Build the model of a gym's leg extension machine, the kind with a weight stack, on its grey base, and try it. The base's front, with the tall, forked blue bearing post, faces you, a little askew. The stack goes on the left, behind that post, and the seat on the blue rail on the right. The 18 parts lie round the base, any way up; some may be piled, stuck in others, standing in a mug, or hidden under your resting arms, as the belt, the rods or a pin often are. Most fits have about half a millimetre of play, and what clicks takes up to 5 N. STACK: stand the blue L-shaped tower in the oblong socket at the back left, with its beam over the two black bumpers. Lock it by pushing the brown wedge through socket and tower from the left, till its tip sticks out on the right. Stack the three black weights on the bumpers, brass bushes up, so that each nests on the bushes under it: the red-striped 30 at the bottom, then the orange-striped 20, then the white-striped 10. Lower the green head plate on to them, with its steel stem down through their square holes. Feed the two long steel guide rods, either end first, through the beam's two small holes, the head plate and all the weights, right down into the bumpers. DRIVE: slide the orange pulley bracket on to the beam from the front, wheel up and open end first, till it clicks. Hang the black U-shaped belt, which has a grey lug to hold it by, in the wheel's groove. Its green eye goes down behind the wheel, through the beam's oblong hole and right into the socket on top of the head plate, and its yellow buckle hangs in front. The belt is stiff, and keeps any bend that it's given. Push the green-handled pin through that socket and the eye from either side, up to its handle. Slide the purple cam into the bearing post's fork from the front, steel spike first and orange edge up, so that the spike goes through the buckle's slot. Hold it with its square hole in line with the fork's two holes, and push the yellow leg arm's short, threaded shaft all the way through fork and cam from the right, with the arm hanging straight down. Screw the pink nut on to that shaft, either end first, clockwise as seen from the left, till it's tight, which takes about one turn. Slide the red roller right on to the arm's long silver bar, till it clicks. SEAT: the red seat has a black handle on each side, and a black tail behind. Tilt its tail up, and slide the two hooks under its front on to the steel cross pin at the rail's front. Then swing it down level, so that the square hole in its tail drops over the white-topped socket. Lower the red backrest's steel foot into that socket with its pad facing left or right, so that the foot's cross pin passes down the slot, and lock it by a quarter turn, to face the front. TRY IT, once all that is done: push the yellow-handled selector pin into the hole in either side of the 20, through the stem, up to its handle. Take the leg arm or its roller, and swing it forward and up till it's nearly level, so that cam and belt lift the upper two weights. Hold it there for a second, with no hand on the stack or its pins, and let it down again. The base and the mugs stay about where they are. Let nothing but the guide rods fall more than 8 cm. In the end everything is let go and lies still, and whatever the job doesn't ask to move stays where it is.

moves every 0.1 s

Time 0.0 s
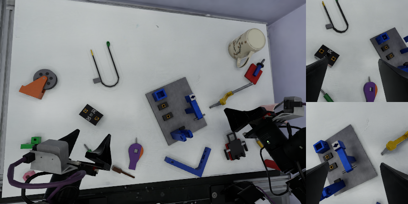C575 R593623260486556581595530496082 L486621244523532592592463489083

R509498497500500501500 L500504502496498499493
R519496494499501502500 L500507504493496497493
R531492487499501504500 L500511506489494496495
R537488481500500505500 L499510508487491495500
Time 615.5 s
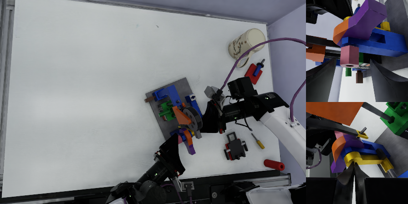C575 R567647243410535475512577562000 L553649236577512563514593465055

L505494497495503496500
L503494497491503494500
L503494497484502492500
L503498497479503491500
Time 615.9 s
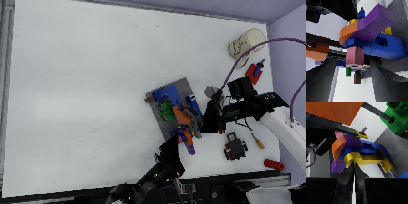C575 R567647243410535475512577562000 L553646235578511561520589459055

L503502499475503491500
L504504501473503491500
L505503502472503490500
L506502500471503490500
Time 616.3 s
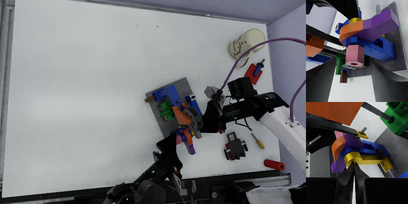C575 R567647243410535475512577562000 L552647236580516558530574440055

L506502500471503490500
L506501499471503489500
L506501499471504489500
L506501498471504489500
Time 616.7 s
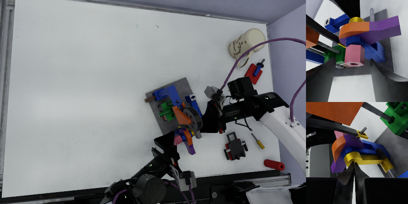C575 R567647243410535475512577562000 L552648236582521554537553424055

L506499498471504489500
L506497497472504488500
L506496497472504488500
L505496497472504488500
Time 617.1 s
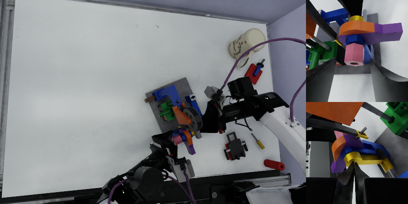C575 R567647243410535475512577562000 L552649236584524549542527414055

L506495498472504488500
L506494498472504488500
L505496497471504488500
L505498497471505488500
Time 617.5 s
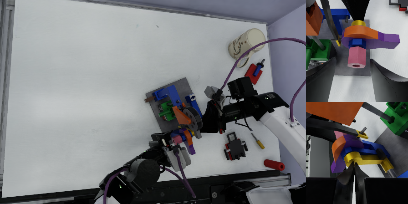C575 R567647243410535475512577562000 L552647237587523543544500410055

L505501497471505489500
L505501497471505489500
L506498497472504488500
L506495498472504487500
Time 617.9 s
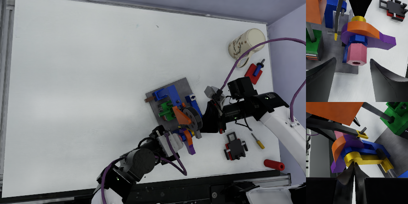C575 R567647243410535475512577562000 L552650236590525536543471414055

L506493499473504487500
L506491501474504486500
L506489501475504485500
L505489501475504485500
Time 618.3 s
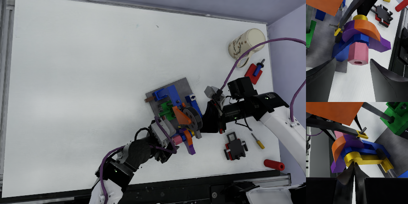C575 R567647243410535475512577562000 L552651236592523531538445426055

L505489501476504486500
L505489501477504486500
L505488501482504488500
L504488501486504490500
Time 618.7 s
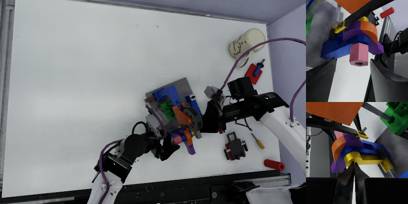C575 R567647243410535475512577562000 L553651236595519526531426441055

L503488502492503493500
L503489503496503495500
L502492503499503497500
L502495504500503498500
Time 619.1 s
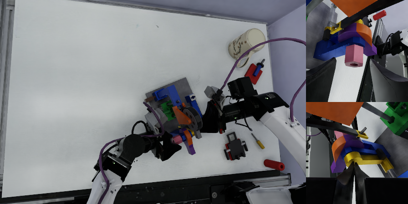C575 R567647243410535475512577562000 L553649235596516525528421445055

L501496504
L501497505
L501496504
L501497503
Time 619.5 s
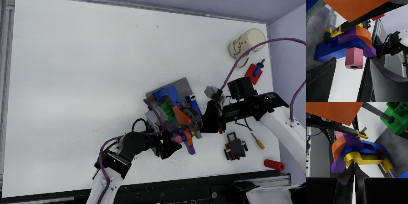C575 R567647243410535475512577562000 L553648236596515523526421445055

hold
hold
hold
hold
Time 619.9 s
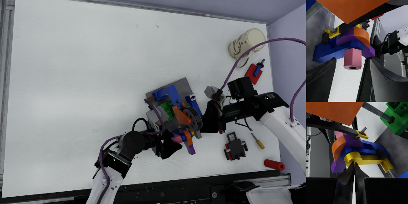C575 R567647243410535475512577562000 L553648236596515522525421444055

hold
L500501501500499501466
L500501500500499501466
L500501500500499501475
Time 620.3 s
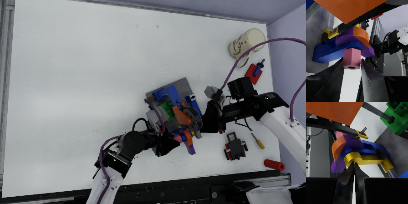C575 R567647243410535475512577562000 L553647236597514522524421444026

L499502500500499501495
L499502500500499501495
L499502500500499501495
L499502500500499501505
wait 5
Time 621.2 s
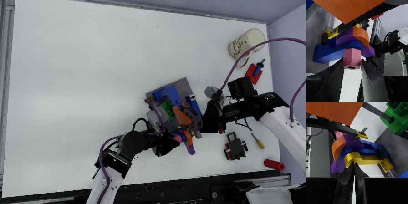C575 R567647243410535475512577562000 L553647236597514522524422443026

hold
hold
hold
hold
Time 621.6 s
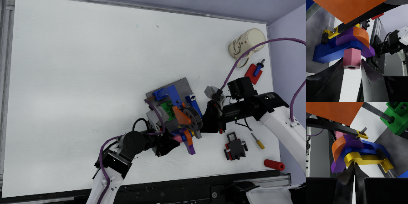C575 R567647243410535475512577562000 L553647236596515522525422443026

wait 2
L501501499504500501500
L501501498508499503500
L502500498515499506500
L502500498520499508500
L501500499524499509500
